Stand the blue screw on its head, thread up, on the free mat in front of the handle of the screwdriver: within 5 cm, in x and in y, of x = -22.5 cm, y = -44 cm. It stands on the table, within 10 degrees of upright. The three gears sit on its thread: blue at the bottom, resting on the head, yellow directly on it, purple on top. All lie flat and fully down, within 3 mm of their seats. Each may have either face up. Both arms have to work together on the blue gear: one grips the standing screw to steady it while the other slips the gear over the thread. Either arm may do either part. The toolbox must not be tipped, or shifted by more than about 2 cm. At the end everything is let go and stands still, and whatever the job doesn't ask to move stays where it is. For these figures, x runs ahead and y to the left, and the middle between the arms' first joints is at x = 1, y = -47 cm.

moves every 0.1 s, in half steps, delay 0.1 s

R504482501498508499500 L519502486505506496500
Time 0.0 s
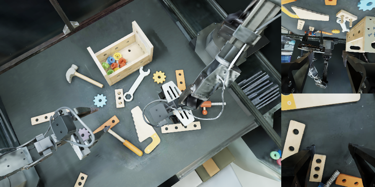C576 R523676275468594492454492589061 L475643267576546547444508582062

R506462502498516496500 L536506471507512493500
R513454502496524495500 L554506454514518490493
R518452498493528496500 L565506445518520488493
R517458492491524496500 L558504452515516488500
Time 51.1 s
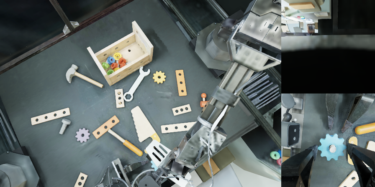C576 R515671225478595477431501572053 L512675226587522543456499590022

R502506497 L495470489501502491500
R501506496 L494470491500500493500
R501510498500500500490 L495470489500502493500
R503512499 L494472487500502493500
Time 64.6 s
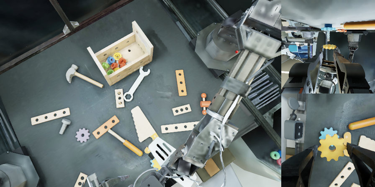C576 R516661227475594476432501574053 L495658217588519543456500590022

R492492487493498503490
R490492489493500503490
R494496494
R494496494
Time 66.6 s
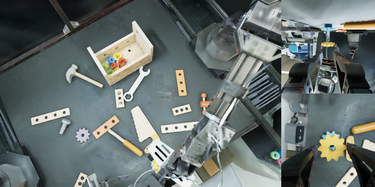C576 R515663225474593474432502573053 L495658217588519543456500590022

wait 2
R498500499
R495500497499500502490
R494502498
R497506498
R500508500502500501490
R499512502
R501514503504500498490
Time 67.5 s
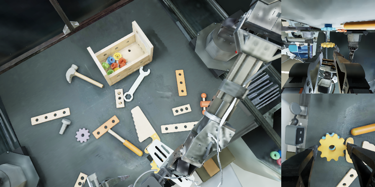C576 R515663225473592473432501573053 L495658217588519543456500590022

R502518504
R503520502
R503522502
R504526505507498497490
R504528505507498497490
R504528505507500497490
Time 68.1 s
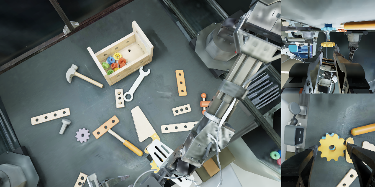C576 R515664225473593473432501573053 L495658217588519543456500590022

R505526503505500496490
R502526504
R502524504
R502526504507498497490
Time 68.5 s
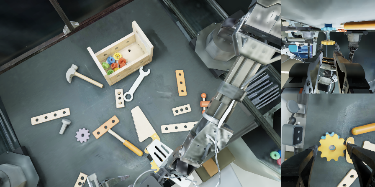C576 R515665225474593474432501573053 L495658217588519543456500590022

R504528505507498497490
R502530504507500497490
R503528502
R502530501
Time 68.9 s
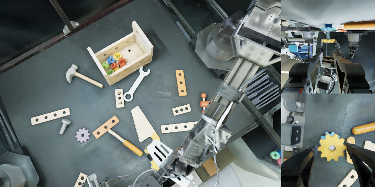C576 R515667225474594476432500573053 L495658217588519543456500590022

R500524500
R500526500
R503526499
R501528498
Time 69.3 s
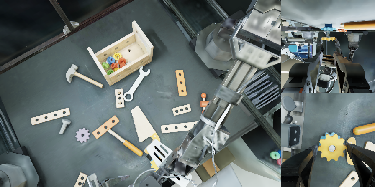C576 R515669225474594476432500573053 L495658217588519543456500590022

R502528501
R499528502
R501528503
R499530502
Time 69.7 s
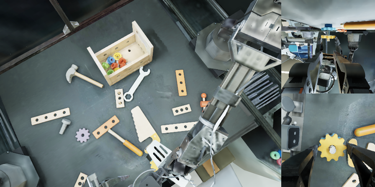C576 R515671225474594476432500573053 L495658217588519543456500590022

R502526501
R502522504
R502518504
R502522504
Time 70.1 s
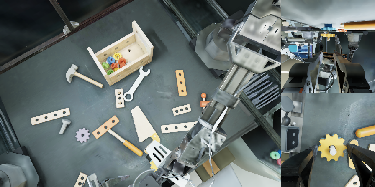C576 R514672224474594476432500573053 L495658217588519543456500590022

R504526505505498496490
R504526505505498496490
R504522505
R502518504504500498514
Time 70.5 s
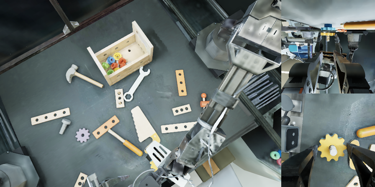C576 R515673224475594476431500573053 L495658217588519543456500590022

R502516504504500498509
R502516504504498498506
R502516504
R501512503
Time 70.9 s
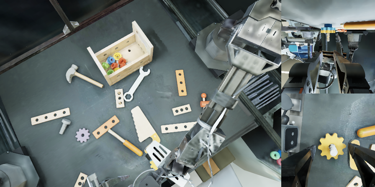C576 R515674225475594477431500572060 L495658217588519543456500590022

R502506501
hold
hold
hold
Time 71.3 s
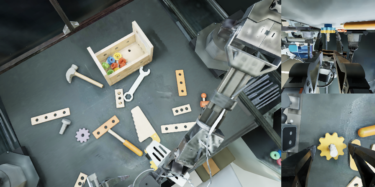C576 R515675225476594477431500572060 L495658217588519543456500590022

R498476499
R498450499
R474422507499502502500
R448400514495504504500
R424426524495510504500
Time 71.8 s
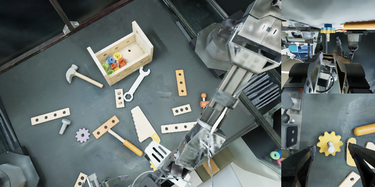C576 R513669226476595479431499572060 L495658217588519543456500590022

R416458529496514502500
R419482528497514501500
R445492519498508499500
R445502519500508500500
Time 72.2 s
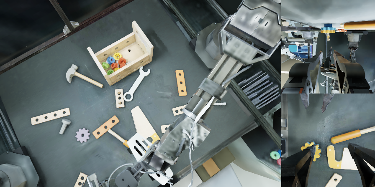C576 R499662231474594479436499577060 L495658217588519543456500590022

R437502519499508502500
R427502524499510502500
R441502521500510500500
R440502523497510501500
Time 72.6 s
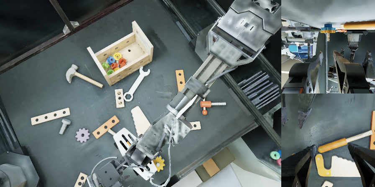C576 R488663235472594481440499580060 L495658217588519543456500590022

R436502520497508501500
R425502523496508502500
R441500521499508502500
R441500521498508503500
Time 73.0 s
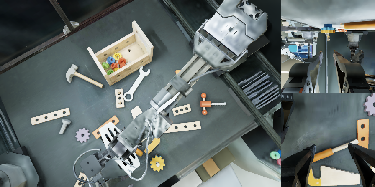C576 R477664239471594481444499583060 L495658217588519543456500590022

R434500521496508502500
R424502524496508502500
R441500521496508502500
R439500524498508503500
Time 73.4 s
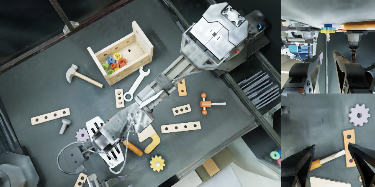C576 R465665243469593482448500585060 L495658217588519543456500590022

R434502521497506505500
R430504519496504507500
R442500519495506504500
R453510517495504504500
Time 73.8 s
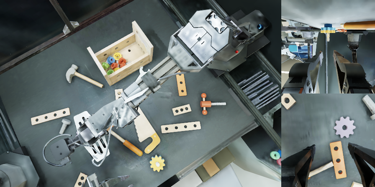C576 R454667247467592481451500587060 L495658217588519543456500590022

R466514509
R471516505497500505500
R477510502497500505500
R479506503497500505500
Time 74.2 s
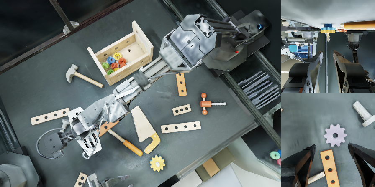C576 R449671249465592481452500588060 L495658217588519543456500590022

R481502504
R482502502
R484500502
R487500501
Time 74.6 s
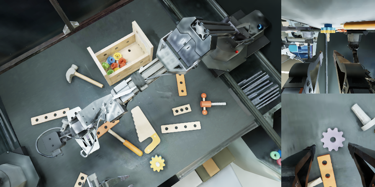C576 R446673250465591480452500588060 L495658217588519543456500590022

R487496501497500505500
R486498503
R490496501
R494498501
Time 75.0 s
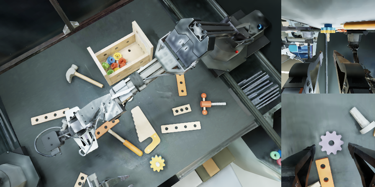C576 R444674250463591480452500588060 L495658217588519543456500590022

R496494499
R497492498
R497490498
R497490498
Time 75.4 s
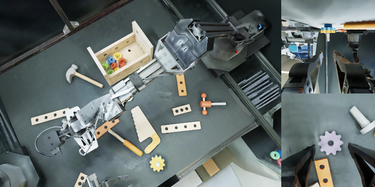C576 R444675250463591480452500588060 L495658217588519543456500590022

R496490499
R498490499
R498492499
R497492501
R499494502
R498492499
R498492499
R500494500
R498492499
R500494500
R500494500
hold
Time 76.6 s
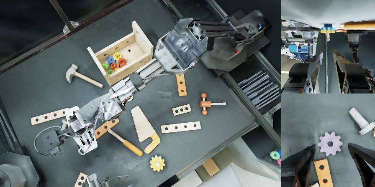C576 R444674250463590479452500588060 L495658217588519543456500590022

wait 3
R501508498
R502514494
R499522494
R499528497
R499532497
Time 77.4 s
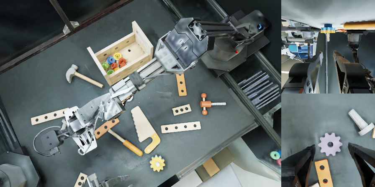C576 R443673250462590479452500588060 L495658217588519543456500590022

R500538500
R503540499
R503540499
R504540501
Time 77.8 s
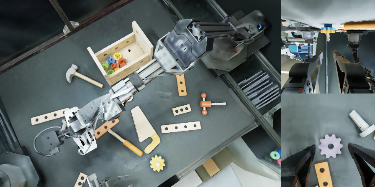C576 R443674249461590478452501588060 L495658217588519543456500590022

R504542501
R506538502
R506534502
R506532502
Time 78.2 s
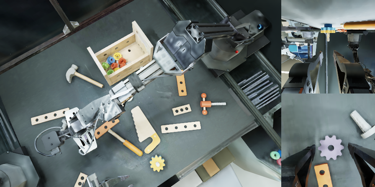C576 R442676249461589478452501588060 L495658217588519543456500590022

R508532503
R506530502
R506524502
R504514501
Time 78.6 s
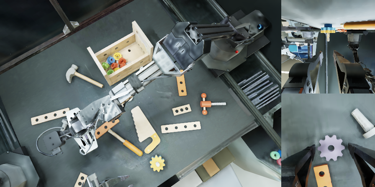C576 R443678249462590479452501588060 L495658217588519543456500590022

R502506501
R503506502
hold
hold
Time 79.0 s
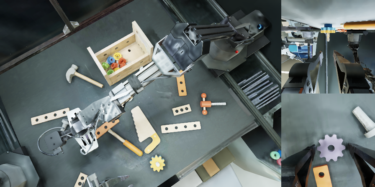C576 R443680250463590479452500588060 L495658217588519543456500590022

hold
hold
hold
R499498497500500500478
R501498498500500500478
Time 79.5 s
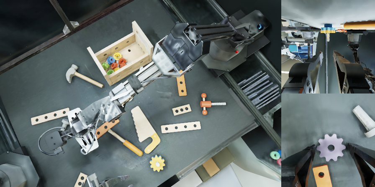C576 R443680250463590479452500588057 L495658217588519543456500590022

R500500500500500500485
R499498497500500500485
R499498497500500500485
R504474498
R508452496500496500490
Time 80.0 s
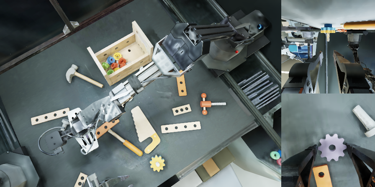C576 R443680250463591479452501588054 L495658217588519543456500590022

R534424484500492500490
R554396473499488502490
R571408465499484502490
R579434463500482500490
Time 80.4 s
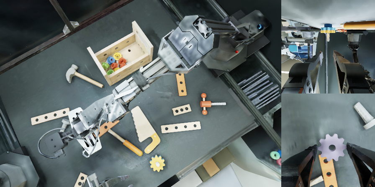C576 R449671248465591479449500586054 L495658217588519543456500590022

R581452467500484500490
R552466479500490500490
R551468481497490501490
R561470480497488501490
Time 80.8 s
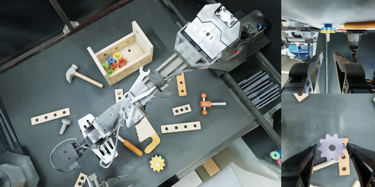C576 R462665243468592477442500582054 L495658217588519543456500590022

R572466473499484502490
R554470476499486502490
R557474475499486502490
R561472480496486502490
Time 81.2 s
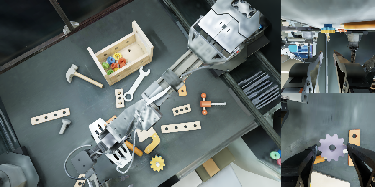C576 R473662239470592475436500577054 L495658217588519543456500590022

R573470476496484502490
R556476477498488503490
R556478477498486503490
R562478478496486502490
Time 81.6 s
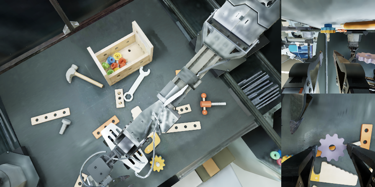C576 R483659235472592472431500572054 L495658217588519543456500590022

R572474473496484502490
R555478479496486502490
R558480478496486502490
R564482480496484502490
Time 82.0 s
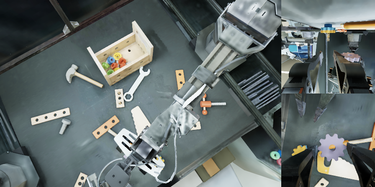C576 R494656232473591469425501566054 L495658217588519543456500590022

R574478475495482504490
R558484478496486502490
R555496481496486502490
R551504484496486502490
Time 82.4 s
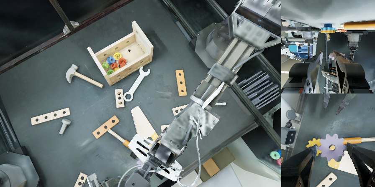C576 R505654228475590465420501560054 L495658217588519543456500590022

R550506482496486502490
R551504481496486502490
R537502488497490501490
R518510495
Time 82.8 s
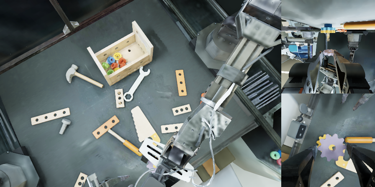C576 R513655225476589462416501554054 L495658217588519543456500590022

R506516499
R502518501
R502520501
R503522502
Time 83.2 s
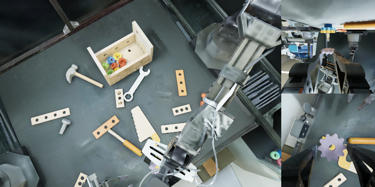C576 R514656224476589460415501553054 L495658217588519543456500590022

R503526502
R502528504
R502528504
R502524504
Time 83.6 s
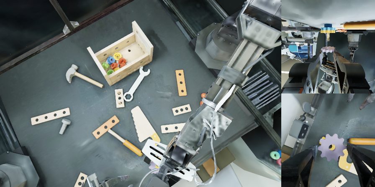C576 R514658224476588460415501553054 L495658217588519543456500590022

R503518502
R503516502
R503514502
R502516504
R502516504
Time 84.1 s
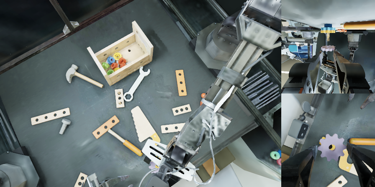C576 R514659224476588460415501553054 L495658217588519543456500590022

R502510501
R501508503
hold
hold
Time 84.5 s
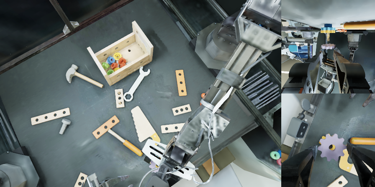C576 R514661224477589461415501552054 L495658217588519543456500590022

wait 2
R502504501
R504506498
R502508497
R504508498
R504508498501500498490
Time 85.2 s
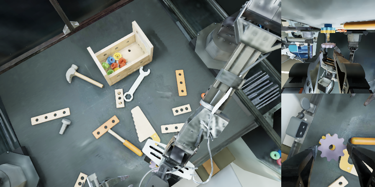C576 R514662224477589461415501552054 L495658217588519543456500590022

R504508498
R504504498
R502502497
R502502497
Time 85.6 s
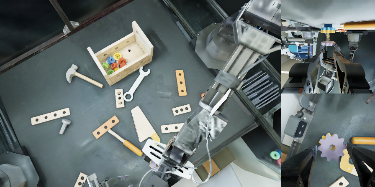C576 R515664225478589461415501552054 L495658217588519543456500590022

R504504498501500498490
R503506499
R503504499
R501502498
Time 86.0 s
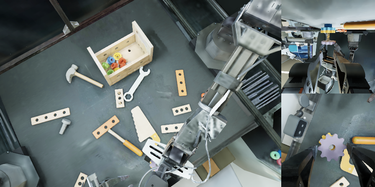C576 R515665225478590462415502552054 L495658217588519543456500590022

R501504498
R501506498503500499490
R503504499
R502504497
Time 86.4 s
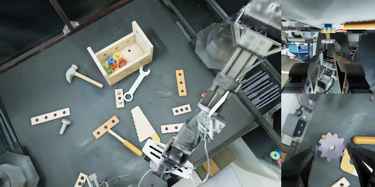C576 R515666225479590463415502552054 L495658217588519543456500590022

R501506496
R502506494
R502504494
R501506496
